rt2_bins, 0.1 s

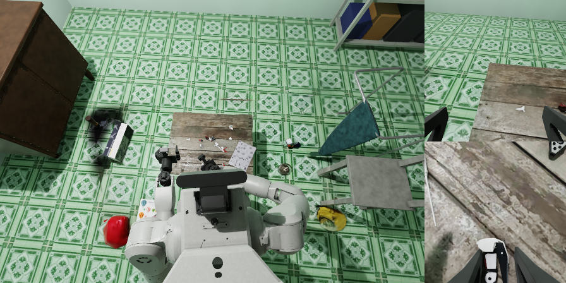R 390 39 20, 44 32 -84, 58 -82 -1, 32. L 454 238 258, 94 -3 -35, -3 -100 0, 89. Camera 60 -3 1391, 34 -1 -94, -8 -100 -1

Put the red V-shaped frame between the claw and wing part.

0 128 128 132 128 128 128 163 128 128 128 128 128 128 3
